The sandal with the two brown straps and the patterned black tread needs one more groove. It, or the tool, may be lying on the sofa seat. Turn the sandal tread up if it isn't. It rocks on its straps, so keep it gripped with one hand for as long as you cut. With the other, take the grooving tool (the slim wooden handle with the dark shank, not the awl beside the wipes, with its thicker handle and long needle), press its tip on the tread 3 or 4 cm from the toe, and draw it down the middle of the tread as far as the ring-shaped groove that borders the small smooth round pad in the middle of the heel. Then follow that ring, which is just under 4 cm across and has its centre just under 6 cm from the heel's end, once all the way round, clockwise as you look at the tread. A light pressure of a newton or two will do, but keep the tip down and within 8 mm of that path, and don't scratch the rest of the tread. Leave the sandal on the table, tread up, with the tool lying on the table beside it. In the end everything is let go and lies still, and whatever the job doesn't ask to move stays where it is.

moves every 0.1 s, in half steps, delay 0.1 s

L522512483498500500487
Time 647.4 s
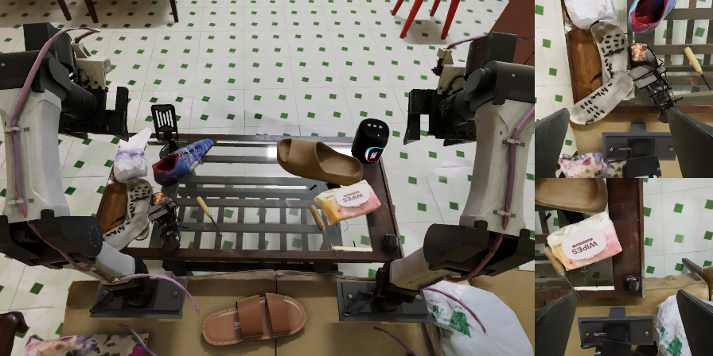C557 R591638363501585553600501496087 L413638366500588548600501497087

L544526466498500498487
L573542444498500496492
L588546430503496496500
L593560420501492494500
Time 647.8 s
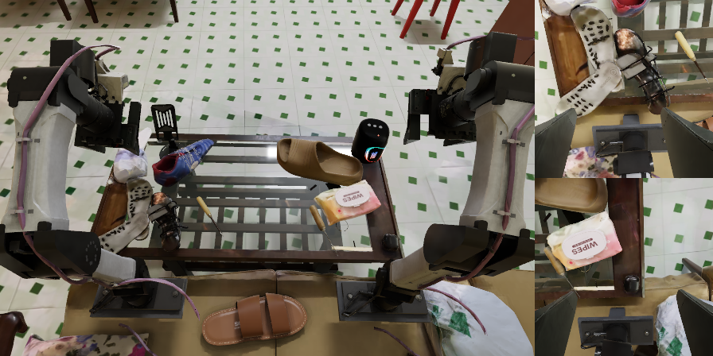C557 R591638363501585553600501496087 L423646359503590543600499493075

L591572420499488492500
L587582422496484488500
L585586427495482489500
L585586425494480487500
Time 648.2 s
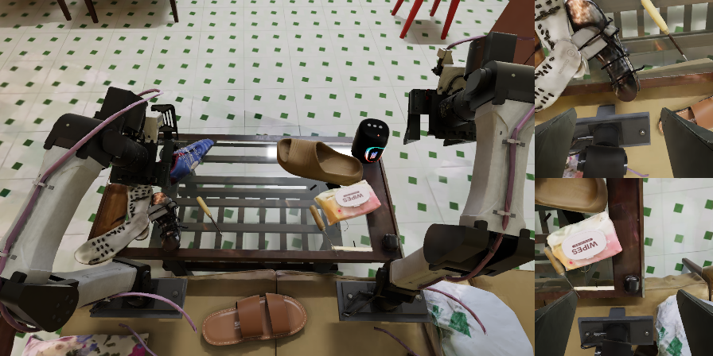C557 R591638363501585553600501496087 L441662343509592538599495489075

L585586427492478487500
L585586423492476485500
L587584420490476485500
L586580414488474485500
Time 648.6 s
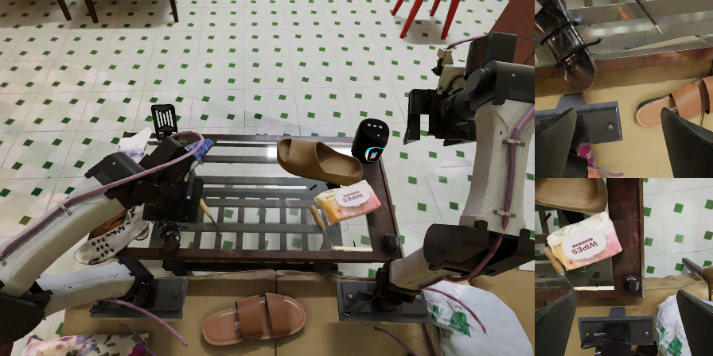C557 R591638363501585553600501496087 L456678327513594531599490490075

L588576412488472487500
L589572406485470490500
L588572402485470492500
L588570400485468496500
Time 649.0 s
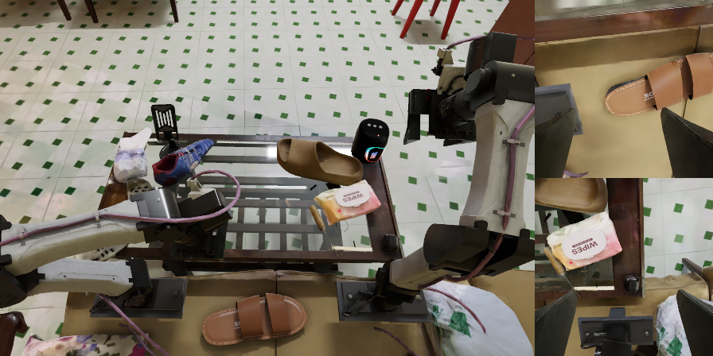C557 R591638363501585553600501496087 L471692310515596523599486494075

L585568396486468498500
L588562404486468498500
L591554410485470496500
L581552423487474496500
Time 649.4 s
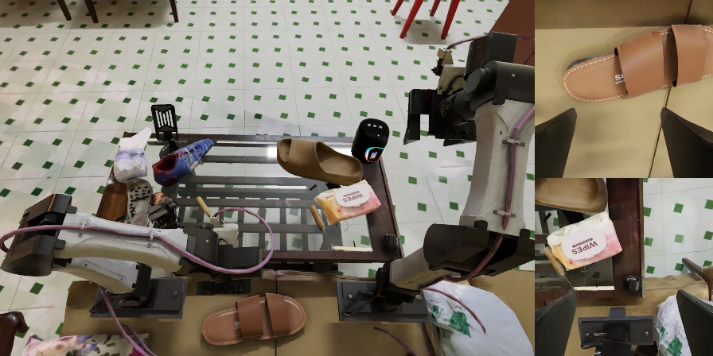C557 R591638363501585553600501496087 L482703295511598518599488502075

L576548432487478496500
L556544450490482497500
L542542462492486499500
L531522478496490497500
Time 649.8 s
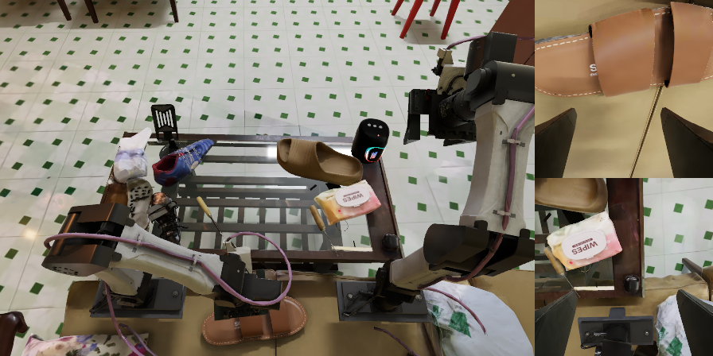C557 R591638363501585553600501496087 L490715285507599514599492511075

L526504485497494494500
L523492491497496492500
L523490491497498492500
L521492491497500494500
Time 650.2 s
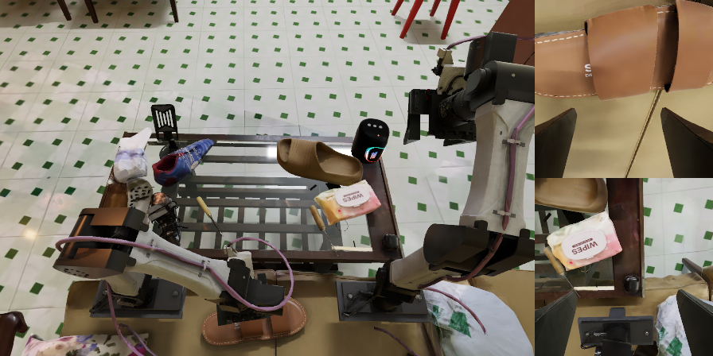C557 R591638363501585553600501496087 L491717284506599513599492514075

L521492493499500494500
L519492493499500494500
L514494496
L506496499
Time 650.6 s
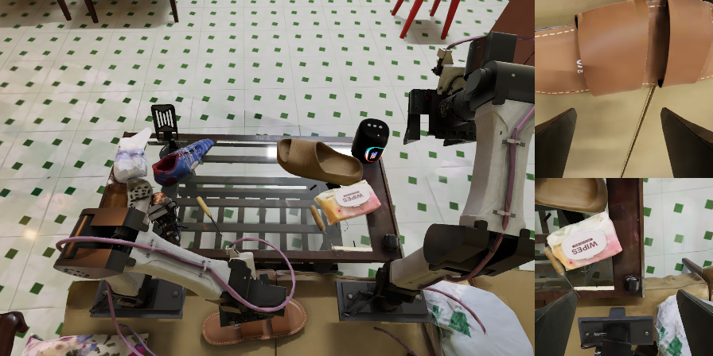C557 R591638363501585553600501496087 L493716283508599513599490514075

L504498499
hold
hold
hold
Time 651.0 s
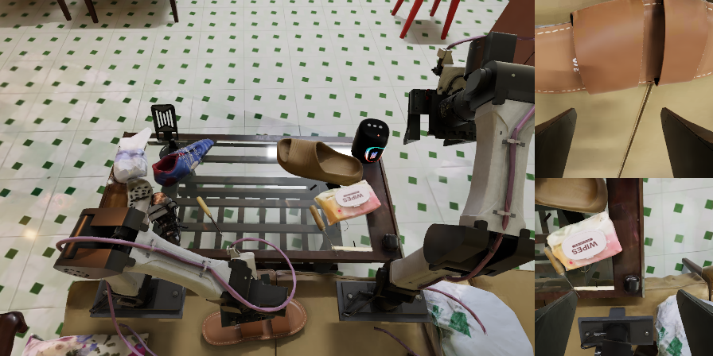C557 R591638363501585553600501496087 L494716283509599513598489514075

hold
L498514498502500504500
L498526498505500505500
L498540502507498507500
L497546506509498509500
L496548513511498509500
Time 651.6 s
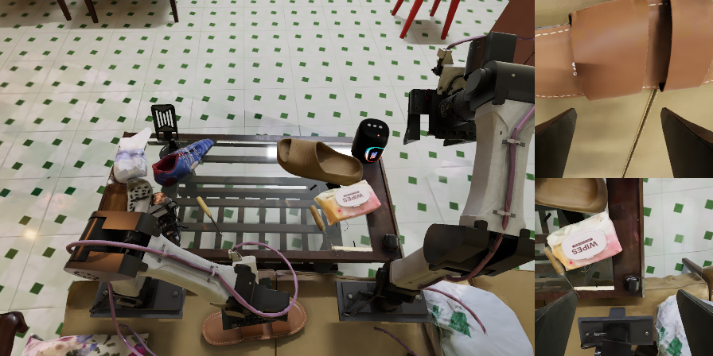C557 R591638363501585553600501496087 L494721282505599514599493514075

L496546515509498509500
L496538519507500507500
L497534521507500507500
L496526519507500505500
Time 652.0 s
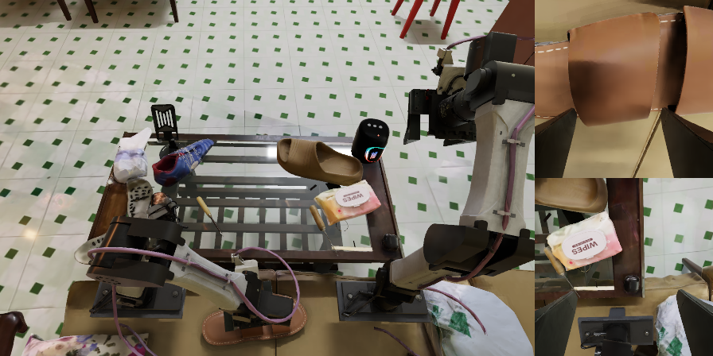C557 R591638363501585553600501496087 L493728282501599516599497514075

L496522517505502505500
L497510510502502502500
L499502504500500500500
L499498504500500500460
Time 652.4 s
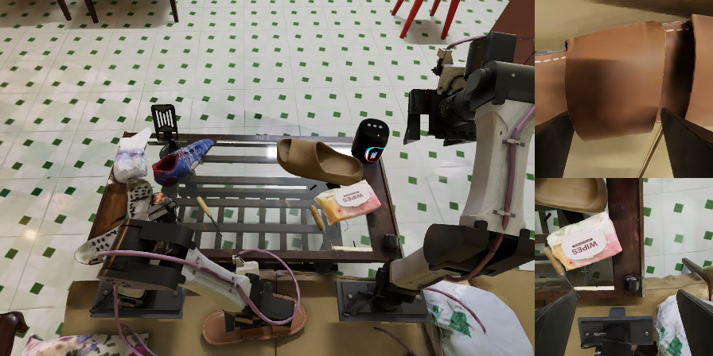C557 R591638363501585553600501496087 L493730283499599517599499514075

L497500504500500500460
L499500504500500500460
L497500506500500500460
L497500506500500500460
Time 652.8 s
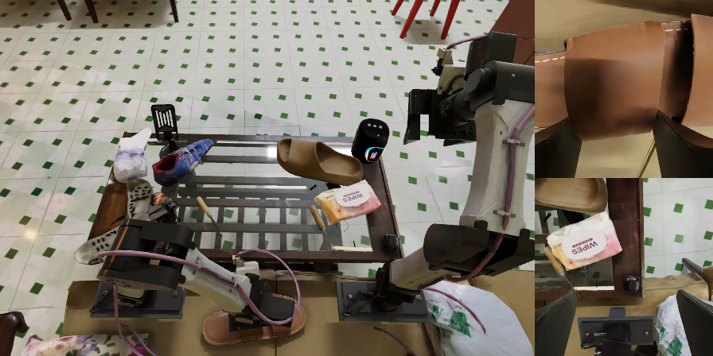C557 R591638363501585553600501496087 L493730283499599517599498514057

L497500504
L502472504
L508446503500500498490
L520408514507510493490
L537378521512518484490
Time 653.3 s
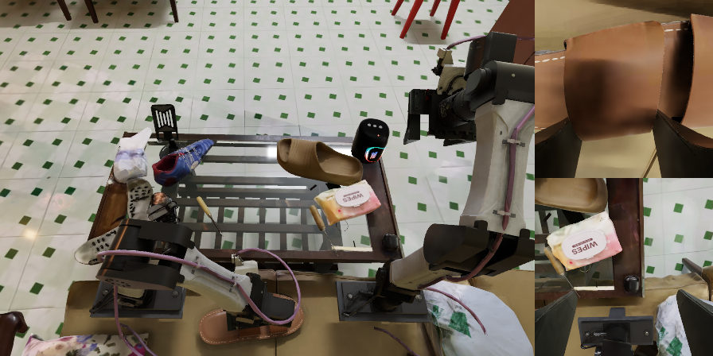C557 R591638363501585553600501496087 L491727283494598518599503513057

L550370546528538480490
L551376568542552482490
L539386588555560489490
L533386599564564494490
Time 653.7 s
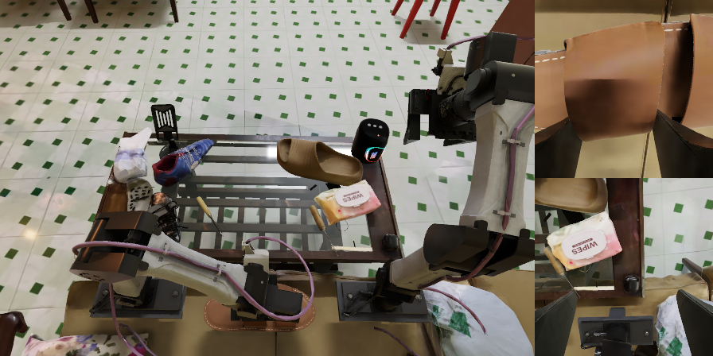C557 R591638363501585553600501496087 L498709289506595531600496492057

R471504494498500502500 L529380603570562499490
R442510487497498506500 L528372607575560502490
R400516477492498519500 L522364608578556508490
R377516467490500532500 L516358609580552514490
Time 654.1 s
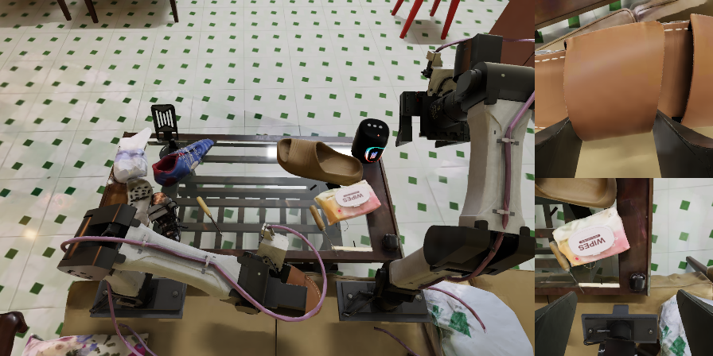C557 R582641362496587549600504501087 L502695301517583554592505462057

R357516458482504547500 L508350610583546518490
R347518453471504558500 L502346609585542519490
R338516446458506568500 L493348606586534523490
R332512445449506573500 L485350601584526528490
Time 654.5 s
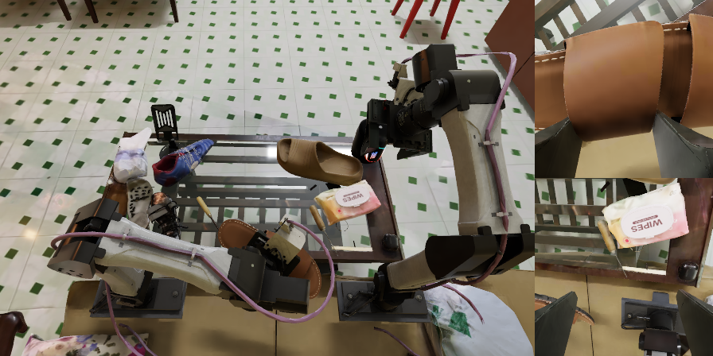C557 R560644356475589538596527501087 L503679314525563573579531447057

R327508444435506575500 L482370593578518526490
R325506442425506576500 L475388586572512527490
R335502441420508571500 L469424573559504523490
R343496441420510565500 L458462564549500524490
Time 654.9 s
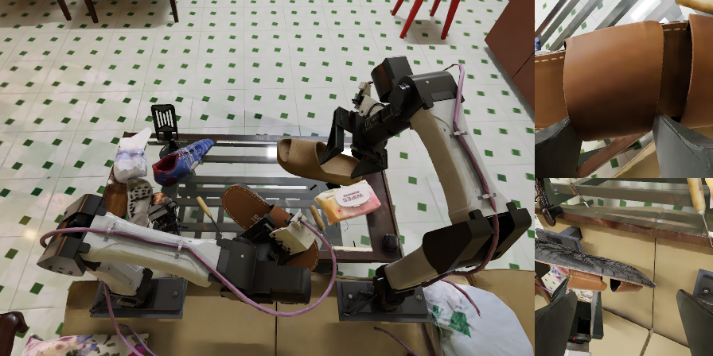C557 R535648348445583509582555487087 L504667324529543586570551450057

R366496447428508552500 L461478545535496518490
R384500448437508540500 L464474531526496515490
R412506457451506526500 L473464522521494505490
R430510461462506517500 L478462519518494500490
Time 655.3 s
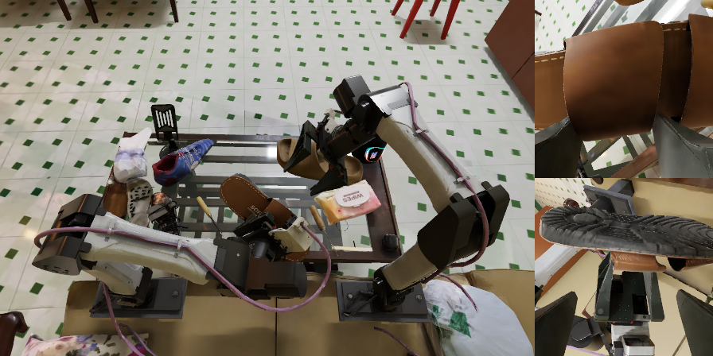C557 R516651342429570488569565469087 L502669327528538588564561454057

R458502473473506510500 L480464517516494498490
R479496480483504506500 L480464517516494496490
R491488489489504505500 L482470516514494496490
R493490491495500505500 L487480512512494498490
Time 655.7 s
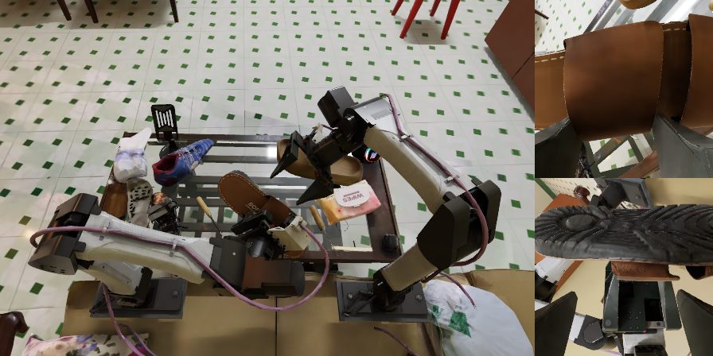C557 R512653339427567484567563461087 L501666328527535590565562456057

R493490491497500504500 L493490507506496501490
R493490493497500504500 L496498502
R495490493
R497492494
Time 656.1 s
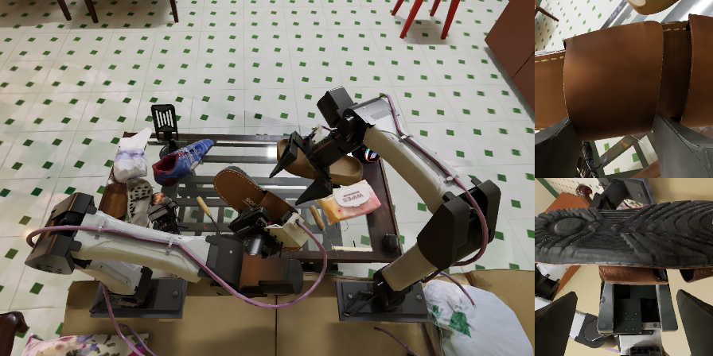C557 R511652339426566483566563459087 L499664329526531592566564460057

R498494496
R499496496
hold
hold
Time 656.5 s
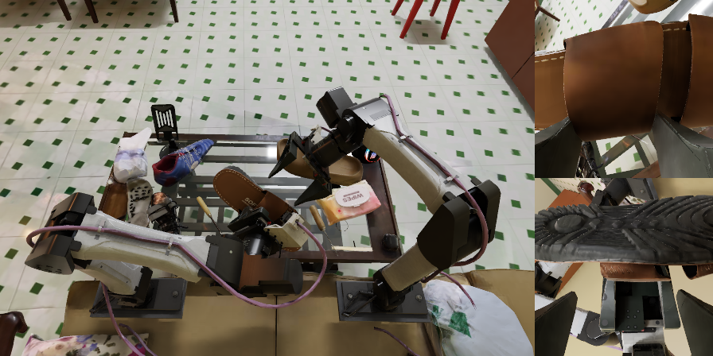C557 R510652338426565482566563459087 L499664329525531592566564460057

hold
hold
hold
hold
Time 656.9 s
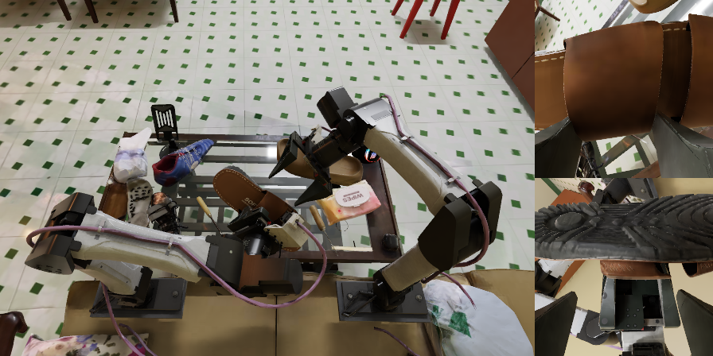C557 R511652338426565483565564459087 L499664329525531592566564460057

hold
R497502490500496498500
R495504478499492496500
R488516471497486494500
R486526468497482490500
R483534476496484488500
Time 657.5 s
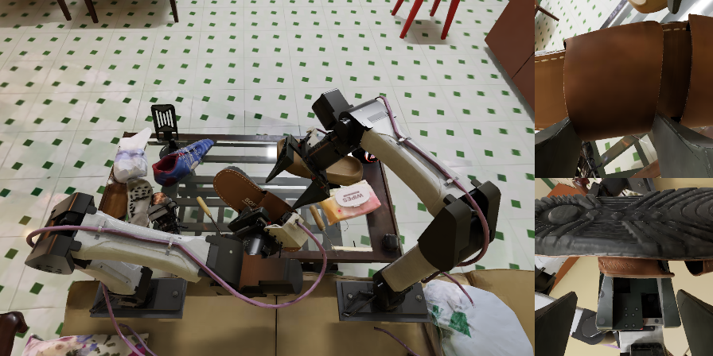C557 R509652335427565479567564462087 L499664329526531591566564460057

R480540486496488486500
R481544496494492485492
R482544500494496485492
R484538504496498486491
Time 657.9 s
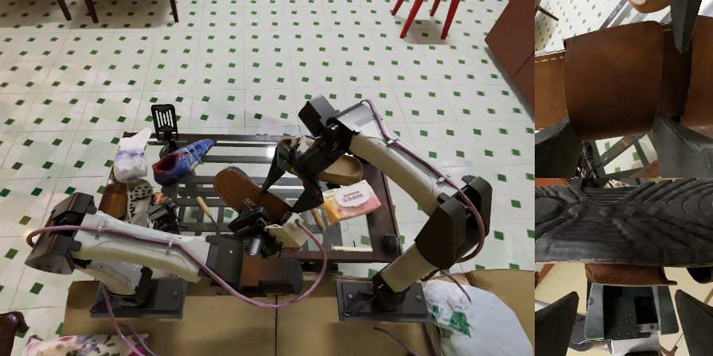C557 R505655330432567472573560467080 L499664329526531591566564460057

R486534504496498488495
R492524503497500492500
R497514504498500496500
R497512504496500497460
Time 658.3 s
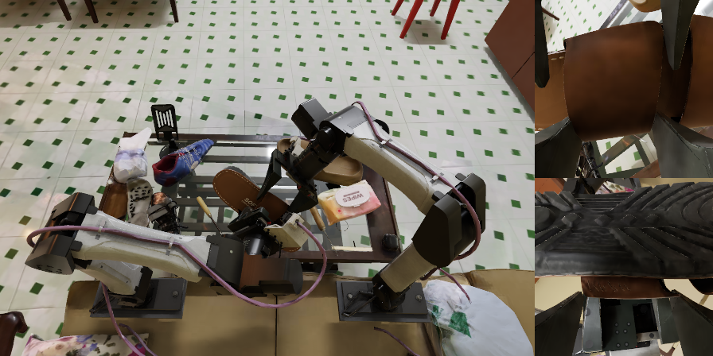C557 R504657329433569472574559468076 L499664329525532591565564460057

R499512504496500497460
R494506503494500499460 L506500497
R494506503494500499460 L506500497
R496506502494500499460 L506500497
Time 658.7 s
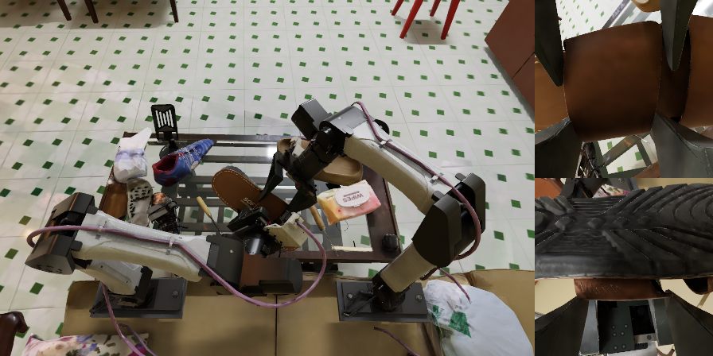C557 R504657330434570472575559469066 L499664330525531592565565461057

R496506502 L506500497
R494506503 L506500497
R495504505 L504500498
R494504503 L504498499
R494502503 L502496500
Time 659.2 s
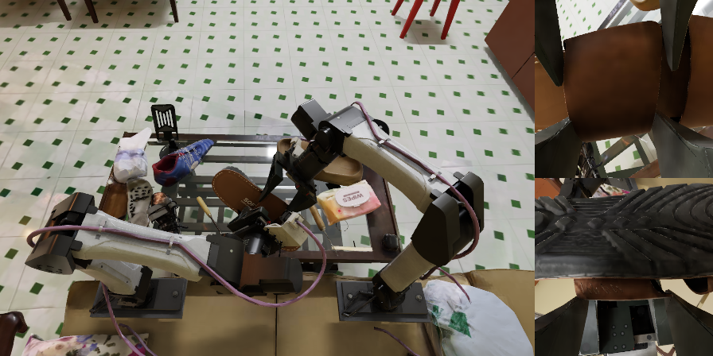C557 R504658330434570471575558468066 L499664330525532591566564460057

R494502503 L502496500
R494502503 L502496502
R494502503 L502496502
R494502503 L502496502
R494502503 L502496500
R494502503 L502496500
R494502503 L502496500
R494502503 L502496502
R494502503498500500514 L502496502
R494502503498500500508 L502496502
R494502503498500500506 L502496500
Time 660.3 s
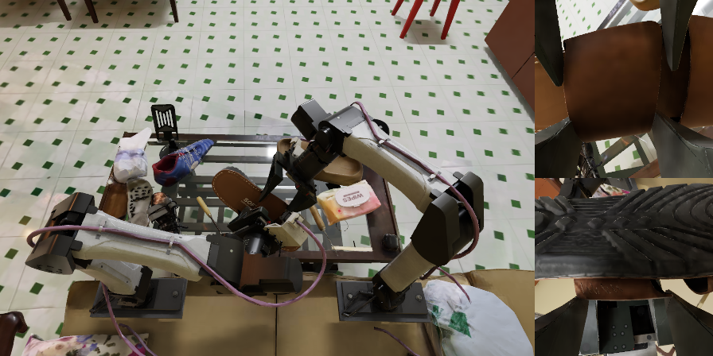C557 R504658330434569470575557467075 L500664329526532591567562459057

R499500504 L494496501
R501496504 L494496503
R501496504 L494494503
R501496504 L496496502
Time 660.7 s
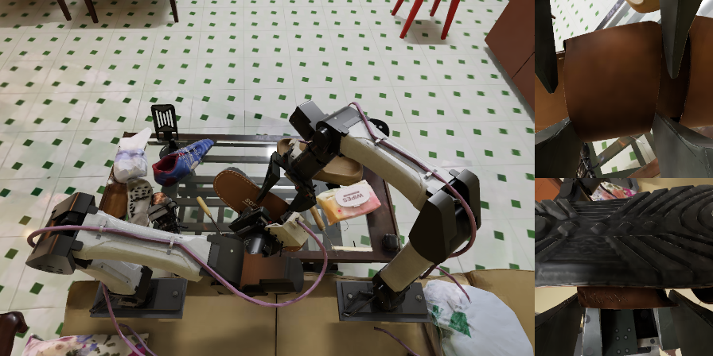C557 R503659330434569469575557466073 L500665329526532591566563459057

R501502508502498504500 L496496501
R502506512501494506500 L498494502
R500508512499494508500 L498496502
R499508510499492508500 L500496502
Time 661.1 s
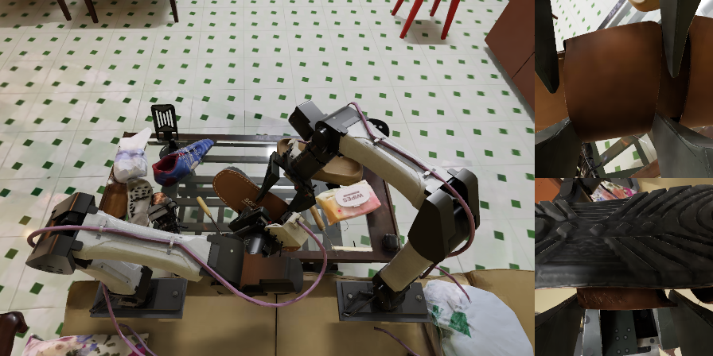C557 R503660330434568468575557467073 L499664330525532591566564460057

R502500504501494506500
R502496500
R504494499502498502460
R504494501502500502460
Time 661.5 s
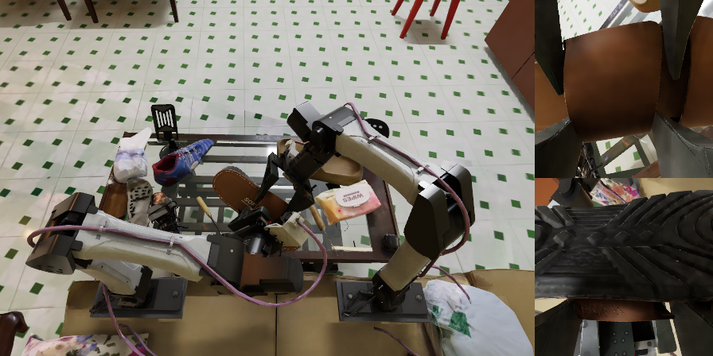C557 R503660330433567466575559468068 L499664330525532592566564460057

R504496501502500502460
R504496501502500502460
R504496501502500502460
R504496501
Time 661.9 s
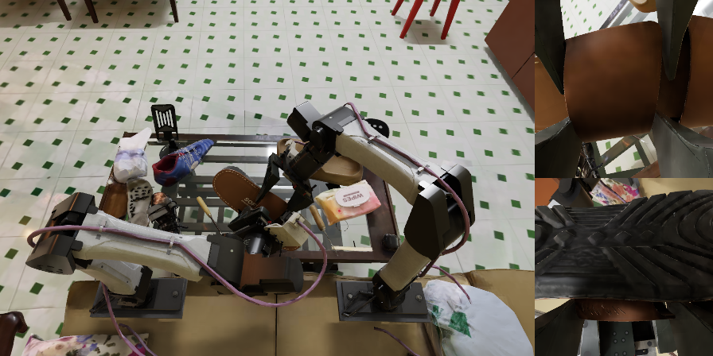C557 R503660330433566466574559468068 L499664330525531592565564460057

R504496499
R504496499
R502496500
R502496500
R502496500
R502496500
R502496500
R502496500
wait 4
L498502498500500500517
L498502498500500500517
L498502500500500500515
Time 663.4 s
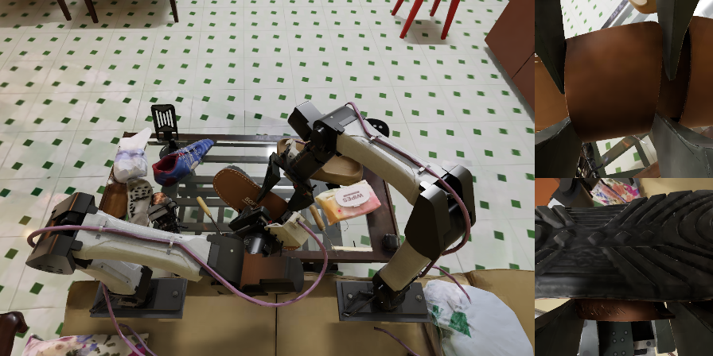C557 R503660331434567467575559469068 L499663330524530592566564462072

R498494496 L500508498
R495492495 L501510496
R495492495 L501510496
R496492497 L501510496
R496494497 L497504480498506498500
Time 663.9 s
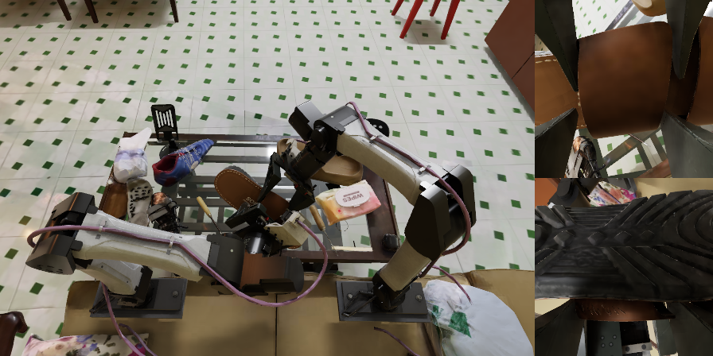C557 R503660331434568468575559470068 L499663330524529593566564462072

R496494497 L493496465500510498500
R498496498 L487484447501516496500
L484476440505516491500
R497490527510500499490 L485470445507516489500
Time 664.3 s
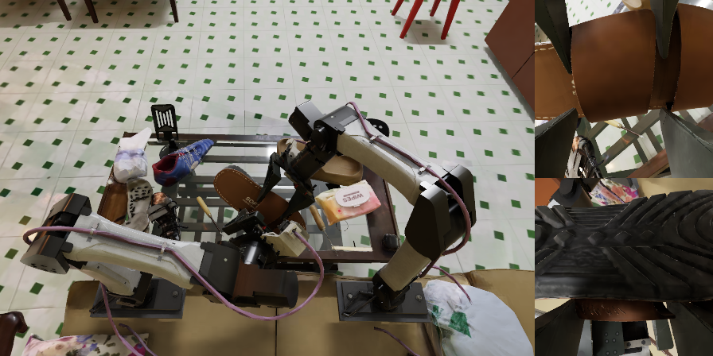C557 R503660331433567467574559469068 L498661322532530590563564456072

R497482553524500497490 L490468453508514485500
R501498572543500488490 L493476475507508489500
R508536582555502475490 L493486491505502493500
R518572578559506460490 L480516521492490499500
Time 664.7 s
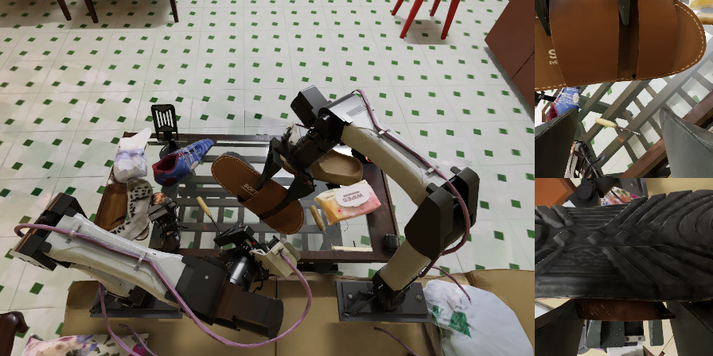C557 R503654337432571479574564480068 L497657316540526588564560453072

R524584580565510453490 L469540538476482499500
R529570581569516455490 L453566556453466496500
R533554581571520459490 L442588566434456492500
R539530586574526462490 L441600556424446486460
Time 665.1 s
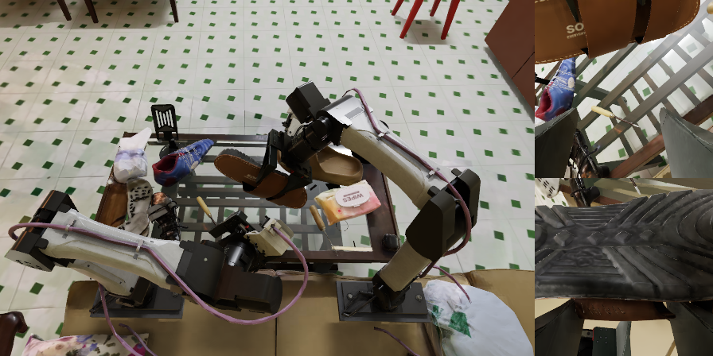C557 R504662349443582509582557495068 L491663326526540588574550455072

R540512594576532466490 L443604542417442482460
R545500597577538468490 L445602525419438478475
R549492601575544470490 L449598515418436474500
R559482597573552474490 L454596504422432472500
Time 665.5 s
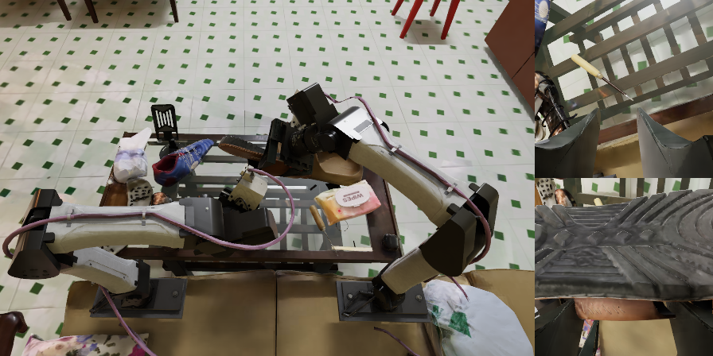C557 R505658361451574546585552506068 L479675337503570571593524472031

R565474597572558479490 L455598498422430474500
R573472585566560481490 L461596497424430471500
R579470579560562484490 L465592496425428467500
R581482564551560487490 L474584499431432463500
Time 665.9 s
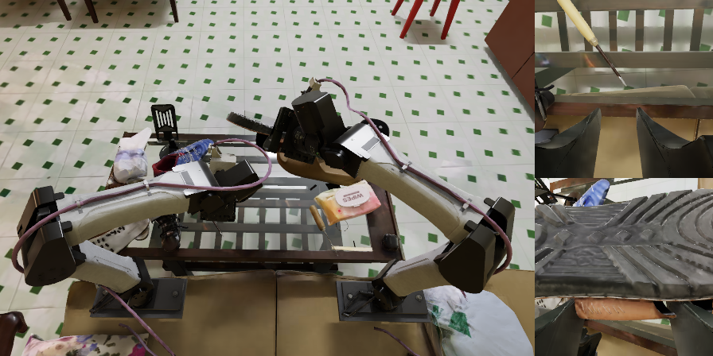C557 R510651373465553577586550505068 L471687342494590543600503508031

R580492556545558488490 L482576502436436460500
R572514541533548488490 L486570502445444461500
R562530530525542489490 L490566499451450462500
R551530520515532488490 L493566491460462469500
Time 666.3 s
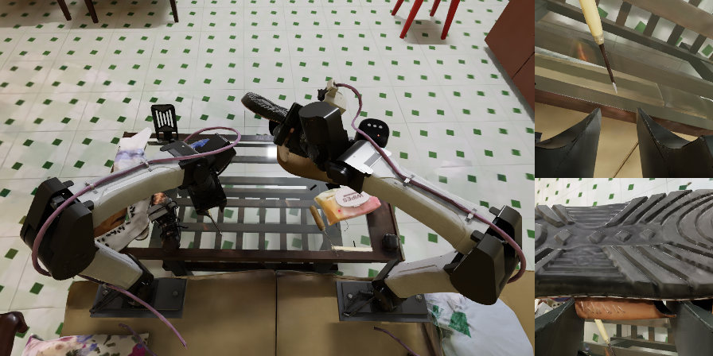C557 R516650379479537590586552499068 L467695348504598520589487544031

R540520513510526487490 L496568484466472474500
R532506512509522489490 L499554474474486485500
R528502513509518491490 L498538472479494493500
R528502511509518491490 L499524474483498496500
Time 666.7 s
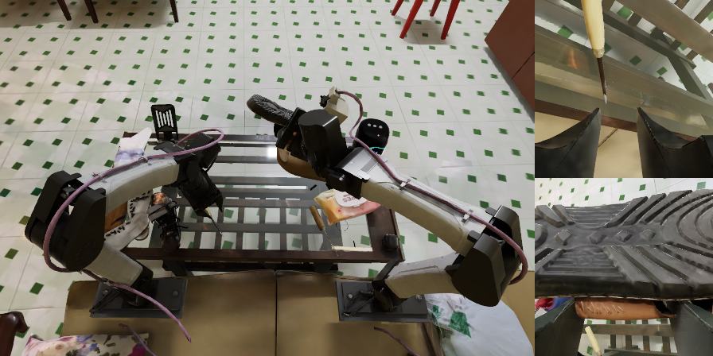C557 R518652379482537591587550497068 L467701348513598513582482555031

R528502511509518491490 L495522478486498498500
R527504509507516491490 L493524479488498500500
R523502509505514493490 L493524479488500502500
R519498508503512496490 L494520485490500501500
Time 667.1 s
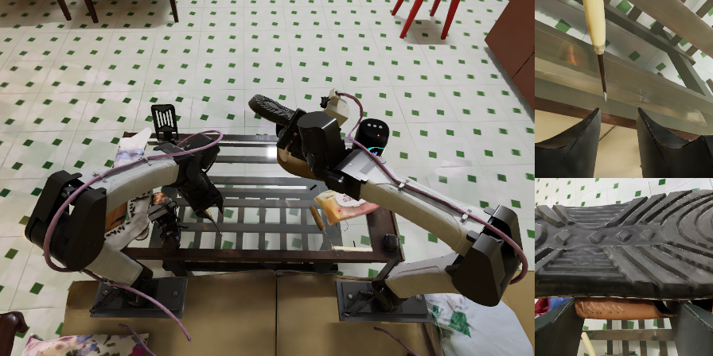C557 R520653380487535593588548494068 L467703347513599510581483556031

R513496506504508498490 L497512492494500501500
R506498503 L497504494
L500502498
hold
